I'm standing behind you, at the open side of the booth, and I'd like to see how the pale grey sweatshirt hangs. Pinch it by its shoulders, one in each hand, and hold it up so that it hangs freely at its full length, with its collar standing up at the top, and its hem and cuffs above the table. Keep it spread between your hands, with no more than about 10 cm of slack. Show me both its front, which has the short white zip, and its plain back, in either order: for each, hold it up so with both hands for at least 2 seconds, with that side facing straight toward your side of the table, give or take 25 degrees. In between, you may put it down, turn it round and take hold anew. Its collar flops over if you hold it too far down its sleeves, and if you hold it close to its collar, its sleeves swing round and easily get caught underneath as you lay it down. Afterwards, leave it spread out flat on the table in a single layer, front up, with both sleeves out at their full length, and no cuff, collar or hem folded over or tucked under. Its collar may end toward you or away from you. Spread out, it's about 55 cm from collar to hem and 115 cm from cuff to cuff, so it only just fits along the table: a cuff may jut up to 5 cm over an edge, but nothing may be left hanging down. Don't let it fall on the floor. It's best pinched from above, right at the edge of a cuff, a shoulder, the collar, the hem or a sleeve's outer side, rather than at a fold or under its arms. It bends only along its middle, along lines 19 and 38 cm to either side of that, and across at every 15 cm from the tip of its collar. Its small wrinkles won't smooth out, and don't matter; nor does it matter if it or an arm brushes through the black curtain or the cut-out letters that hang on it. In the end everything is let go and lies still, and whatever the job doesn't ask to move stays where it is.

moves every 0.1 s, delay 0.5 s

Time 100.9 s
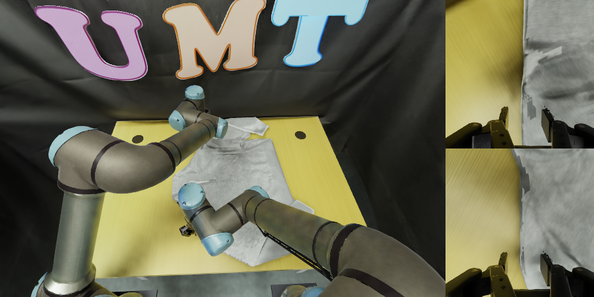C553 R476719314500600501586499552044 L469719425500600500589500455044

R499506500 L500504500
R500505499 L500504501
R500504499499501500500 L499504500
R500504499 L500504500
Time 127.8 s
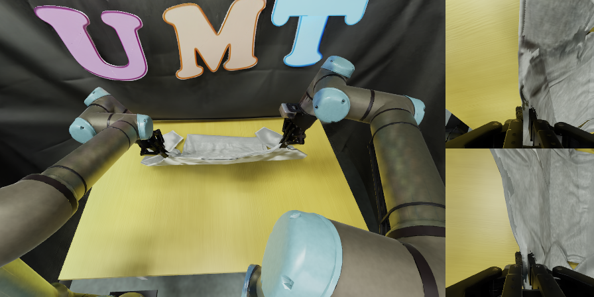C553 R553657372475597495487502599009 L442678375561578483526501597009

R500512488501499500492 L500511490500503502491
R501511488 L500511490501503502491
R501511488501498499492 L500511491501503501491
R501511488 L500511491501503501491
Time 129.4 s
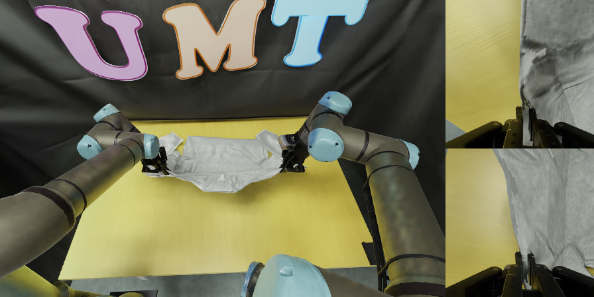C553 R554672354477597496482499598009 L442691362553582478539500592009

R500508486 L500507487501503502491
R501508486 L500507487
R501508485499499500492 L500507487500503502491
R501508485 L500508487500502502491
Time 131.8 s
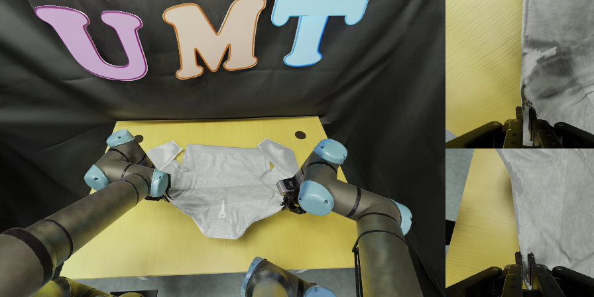C553 R555690326483598494476502597009 L444705339536590476554501584009

R501513490499498497492 L500510492503502504491
R501514491 L499510493502502504491
R500514491500498498492 L499510493502502504491
R500514491 L499510493502502504491
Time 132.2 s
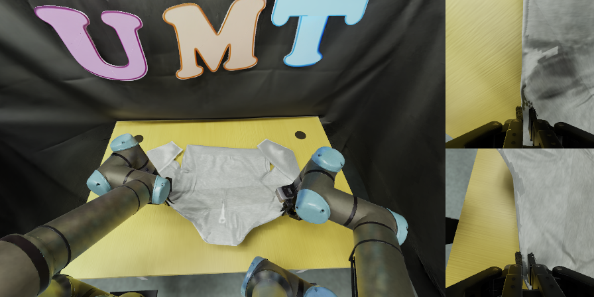C553 R555695322485599493474503596009 L444708336531592477556502583009

R500512491500499498492 L499509493503502503491
R501512492 L499509493503502503491
R501513493500499497492 L499509494503502504491
R501515493 L499510494503502505491
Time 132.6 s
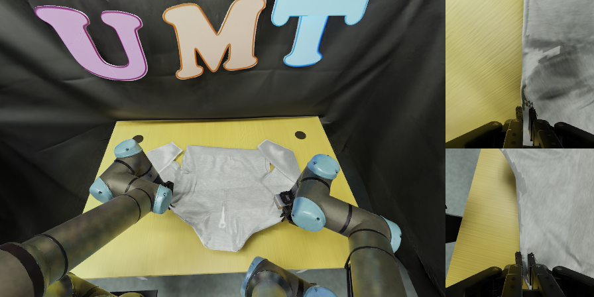C553 R555700319488599492472504596009 L444711334527594479558501581009

R501515493501499497492 L499510494503501505491
R501515493 L499510494503501505491
R501514493501499498492 L499510494503501504491
R501513493501499498492 L499509494503502504491
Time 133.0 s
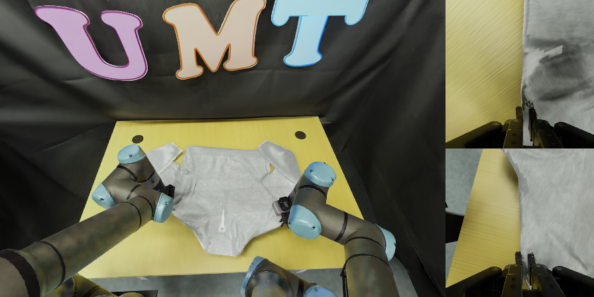C553 R555704315490599492471505596009 L444714332522596482560501580009

R501512494 L499508495503501504491
R501511496501499498492 L499507496503501504491
R501510497 L498507497502501503491
R501510497501500498492 L498507497502501503491
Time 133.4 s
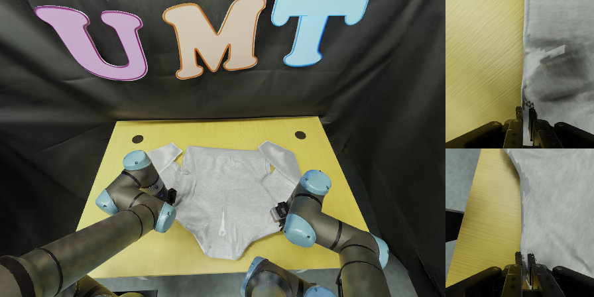C553 R555709313492599493471504595009 L444716330517597485561501579009

R500509498 L498506498502500503491
R501508498501500498492 L498506498502500503491
R501507499 L498505498502500503491
R501507498 L498505498501501503491
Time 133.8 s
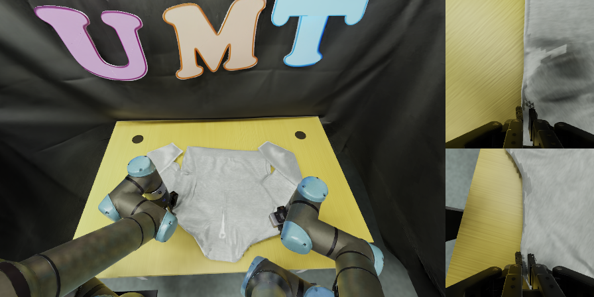C553 R555714311495600494470504595009 L445719329512599490563500578009

R501506499501500499492 L498505498
R501505498 L498505498501500502491
R501505499 L498505498
R501504499 L498504498501500502491
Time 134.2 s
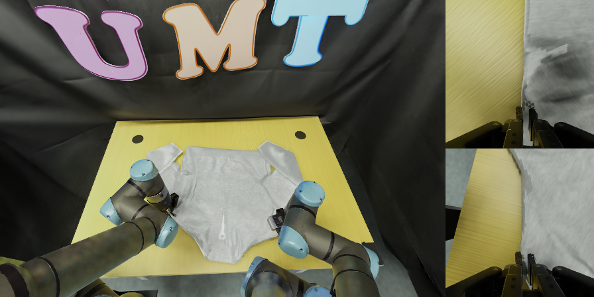C553 R555717310496600496470503595009 L445721329510599492563500578009

R501504499501499499492 L498503499
R500503499 L498503499501501502491
R501503500 L498503499
R501503500 L498504499
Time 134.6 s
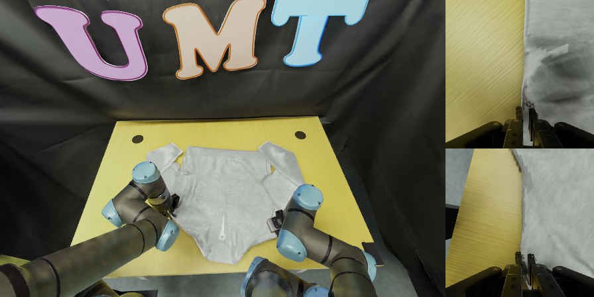C553 R555719310497600497470502595009 L445722328508599494564500577009

R501503499 L498503499500500502491
R500503499 L497504499
R500503499501500499492 L497503498501500502491
R501503500 L497503499
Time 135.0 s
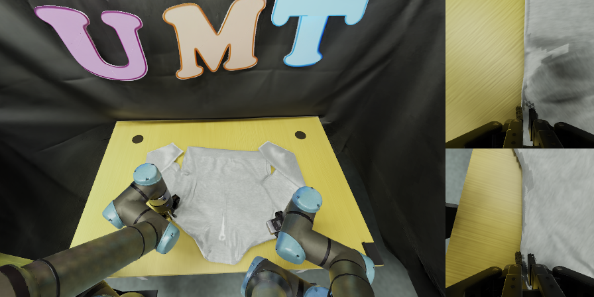C553 R555720310498600498469501595009 L445723328506600495564500577009

R501503500 L498503498
R501503500 L498503499500500502491
R501503499 L498504499
R501503499 L497504499501500502491
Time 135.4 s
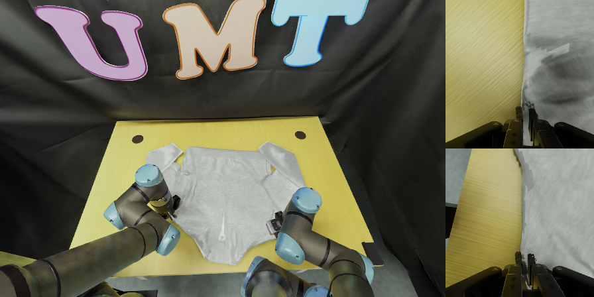C553 R555721310498600498469501595009 L445723328505600496564500577009

R501502499 L497503499
L497502499
L498502499
L498502499
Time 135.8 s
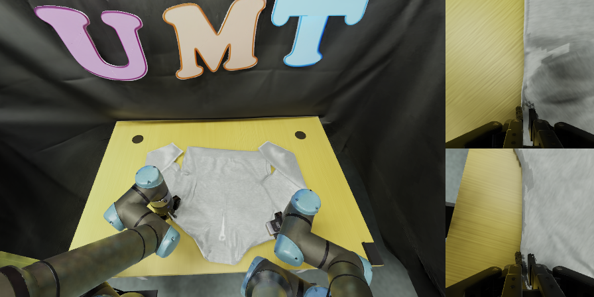C553 R555722310498600499469500595009 L445723328504600497564500577009

L498502499
L497502499
L497502499
L497502499
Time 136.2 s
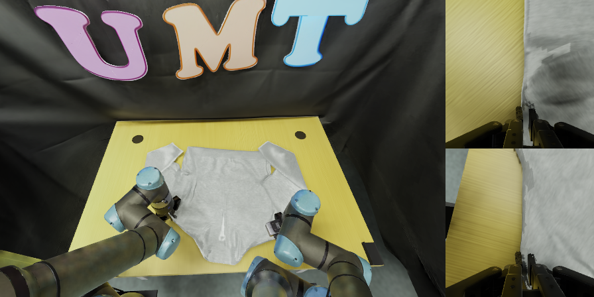C553 R555723309498600499469500595009 L445724328503600498564499577009

L498502499
R501500500500500499535 L498502499499500501535
R501500500500500499535 L497502499499500501535
R501500500500500499535 L497502499499500501535
R500501500500500500523 L498501499500500501523
R500501500500500500510 L499501499500500500510
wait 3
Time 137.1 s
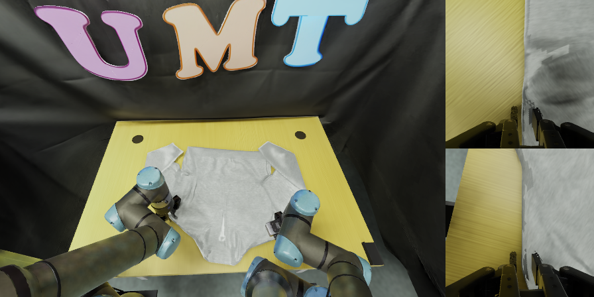C553 R556723310499600499469500595028 L444724328503600498564500577027

hold
hold
hold
hold
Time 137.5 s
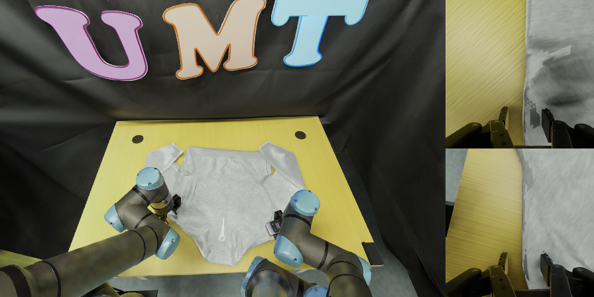C553 R556723309499600499469500595044 L444724328503600498564500577044

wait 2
R500492502500504500500 L500492502500504500500
R500485504500507500500 L500485503500508500500
R500475516501513500500 L501474513501515500500
R500472525501517500500 L500471521501519500500
R500478527500515500500 L500476523501516500500
R500487520500510500500 L500486518500511500500
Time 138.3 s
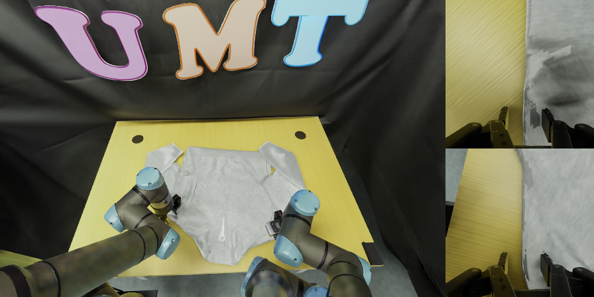C553 R556723309499600499469500595044 L444724328503600497564500577044

R500494515500506500500 L500493513500507500500
R500493516500506500500 L500493514500507500500
R500493516500506500500 L499493513500507500500
R500493516500506500500 L499493514500507500500
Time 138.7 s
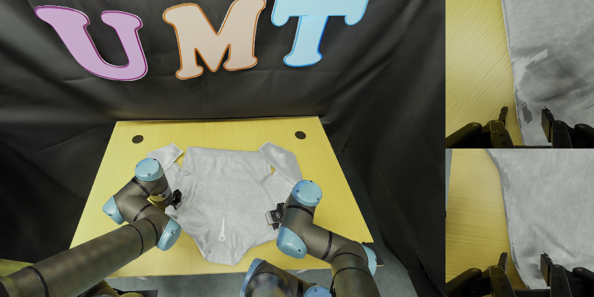C553 R555715315499600500485500599044 L444716332502600497577500564044

R500495511500505500500 L499495509500505500500
R500495512500505500500 L500495510501504500500
R500496513500505500500 L500496511501505500500
R500495516500506500500 L500495514500506500500
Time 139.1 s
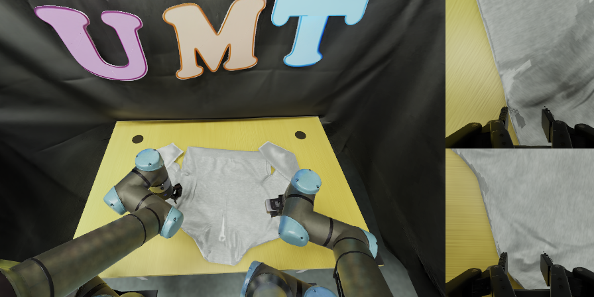C553 R555712321499600500494500600044 L444713337502600497583500555044

R500496517500505500500 L499496514500506500500
R500495517500505500500 L500496514500506500500
R500495517500505500500 L500496514500506500500
R500495516501506500500 L500495514500506500500
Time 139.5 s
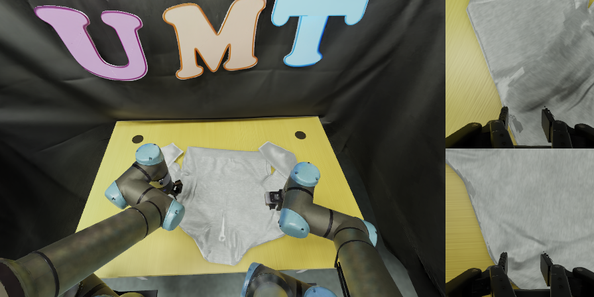C553 R555710326499600500501500600044 L444711341502600497587500550044

R500496516500506500500 L499496513500506500500
R500497517500506500500 L499497514500506500500
R500497517500505500500 L499497514500506500500
R500497516500505500500 L499497514500506500500
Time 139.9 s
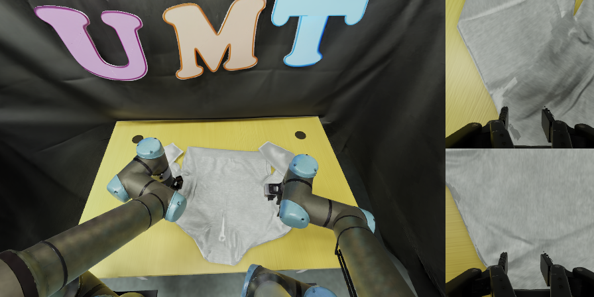C553 R555709332499600500507500600044 L444709346502600497590500543044

R500496517501505500500 L500497514501506500500
R500496517500506500500 L500497514500506500500
R500497517500505500500 L500497514500506500500
R500498512500504500500 L499498510500504500500
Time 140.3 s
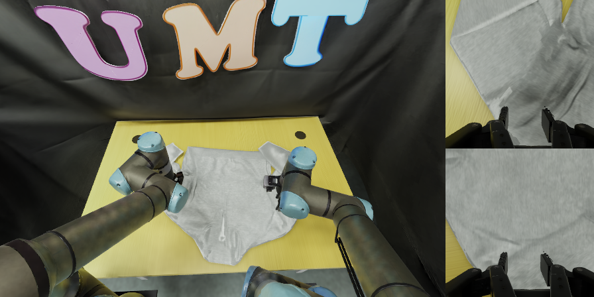C553 R555707337499600500515500599044 L443708351501600497593500536044

R500498511500503500500 L500498510500504500500
R500498513500504500500 L499498511500504500500
R500498517500505500500 L499498515500506500500
R500498517500506500500 L499499514501506500500
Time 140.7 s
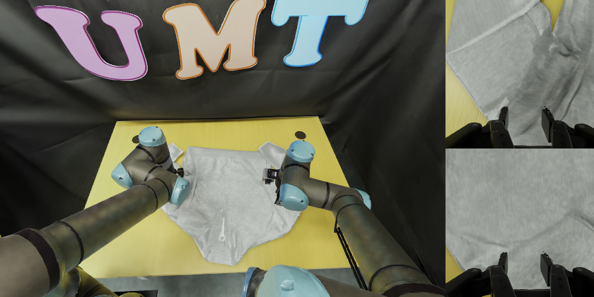C553 R555707342499600500520500598044 L443707355501600498596500529044

R500498517500505500500 L500498514501506500500
R500497517500505500500 L500498514500505500500
R500498517500505500500 L500498515500505500500
R500498511500504500500 L499499510500504500500
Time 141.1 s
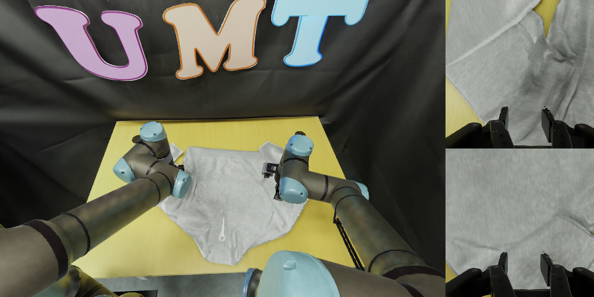C553 R555706348499600500526500597044 L443706359501600497597500523044

R500499512500504500500 L499499510500504500500
R500499512500504500500 L499499511500505500500
R500499517500505500500 L500499515500506500500
R500499517500505500500 L499499514500506500500
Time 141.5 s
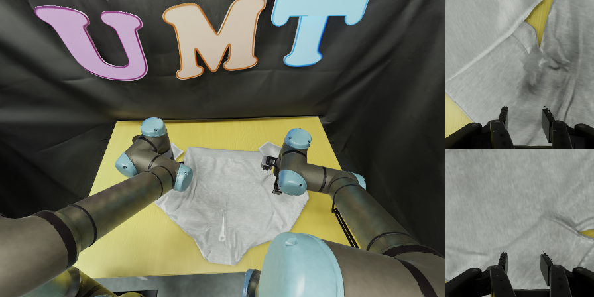C553 R554705354499600500532500595044 L443706364501600498599500516044

R500498517500505500500 L499499515500505500500
R500498517500505500500 L499499514500506500500
R500498517500505500500 L500499514500506500500
R500499512500504500500 L499499510500504500500
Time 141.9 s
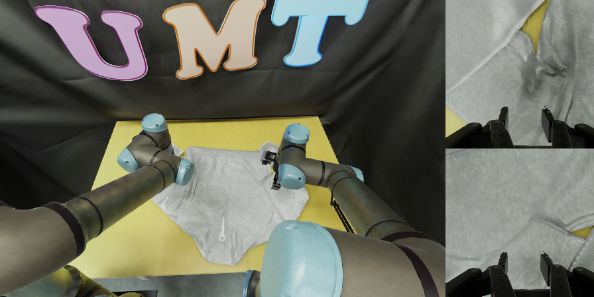C553 R554705358499600500537500593044 L443706368501600498599500511044

R500500512500504500500 L499499510500504500500
R500500512500504500500 L499500511501504500500
R500500517500505500500 L500500514501506501500
R500499516500506500500 L499500514500506501500
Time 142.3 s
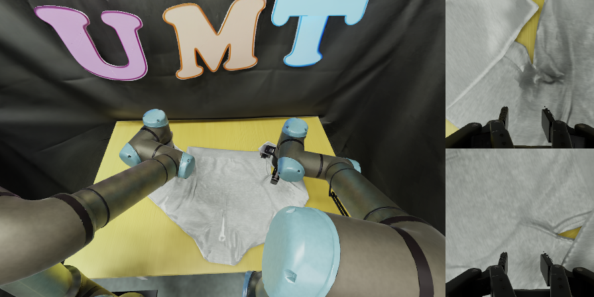C553 R554704365499600500543500590044 L443705373500600498600500502044

R500499517500506500500 L499499515500506500500
R500499517500506500500 L499500515500506500500
R500500517500505500500 L500500514500506500500
R500500512500503500500 L500500510500504500500
